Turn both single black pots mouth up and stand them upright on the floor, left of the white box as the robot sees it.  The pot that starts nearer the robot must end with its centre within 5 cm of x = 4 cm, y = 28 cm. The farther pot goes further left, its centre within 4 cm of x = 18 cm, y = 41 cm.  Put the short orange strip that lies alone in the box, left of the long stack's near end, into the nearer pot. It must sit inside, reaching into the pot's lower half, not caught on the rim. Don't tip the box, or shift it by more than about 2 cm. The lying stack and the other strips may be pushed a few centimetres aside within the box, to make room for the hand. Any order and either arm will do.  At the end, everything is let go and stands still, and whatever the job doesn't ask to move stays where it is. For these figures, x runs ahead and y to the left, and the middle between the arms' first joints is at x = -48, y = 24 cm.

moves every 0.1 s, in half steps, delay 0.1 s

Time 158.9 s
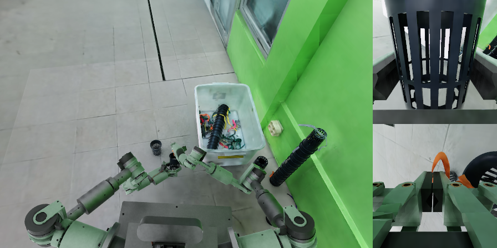C556 R485801414473569567534572439001e580766341 L494833400578523559563466430065e451740344

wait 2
R498510495
R498520487
R497524485
R497524485
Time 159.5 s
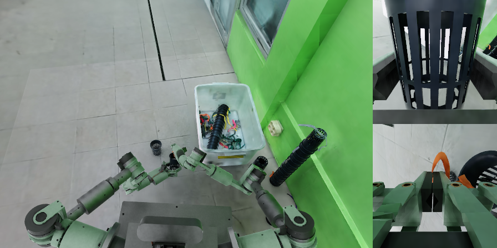C556 R486804412473569567533572439001e580768339 L494833400578523559563466430065e451740344

R499524486e494522474
R499524486e493522471
R496524482
R496520486
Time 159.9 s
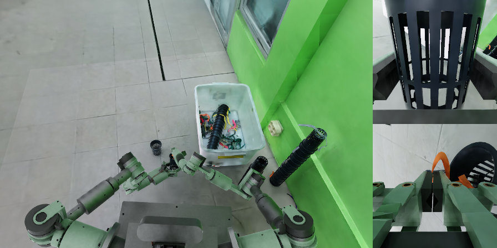C556 R485809409474569567533572439001e580771335 L494833400578523559563466430065e451740344

R498510495500500500514
R501502498500500500512
R500500500500500500510
hold
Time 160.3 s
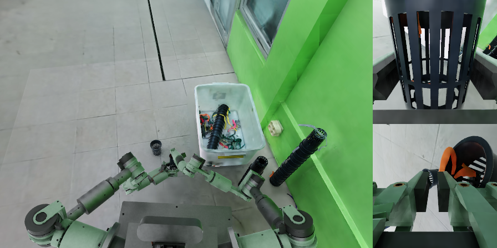C556 R485810408473569567533572439011e580772333 L494833400578523559563466430065e451740344

hold
hold
hold
R509460487500500500505
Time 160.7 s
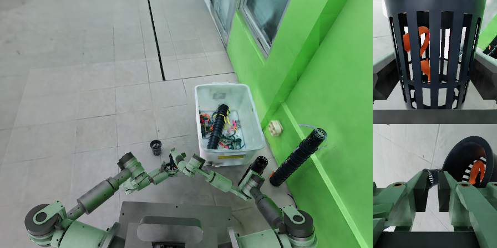C556 R485810408473569567533572439011e580772334 L494833400578523559563466430065e451740344

R519422474500500500505
R528404483500500500509
R534400492500500500507
R534398492500500500509
